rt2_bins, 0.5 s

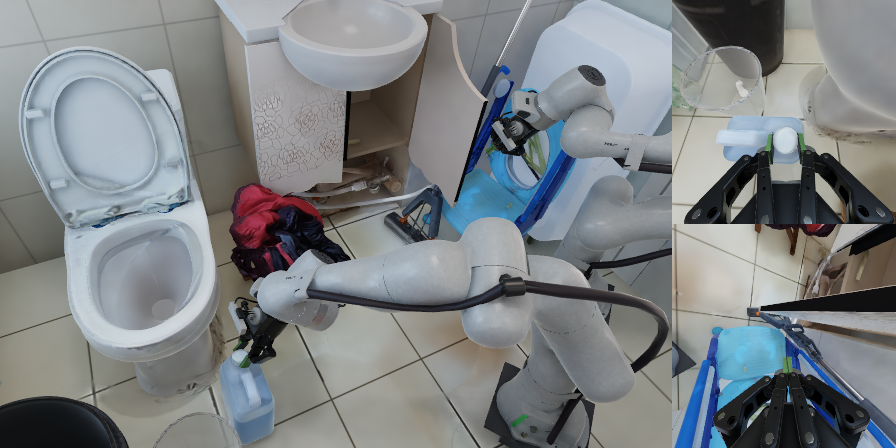R 335 -291 491, 49 -9 -87, 81 -31 49, 0. L 668 508 233, 35 56 -75, 85 -53 1, 39. Camera 221 913 1295, 32 -62 -72, -87 -49 4

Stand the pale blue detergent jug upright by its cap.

0 128 128 128 128 128 128 255 131 133 127 128 128 128 254
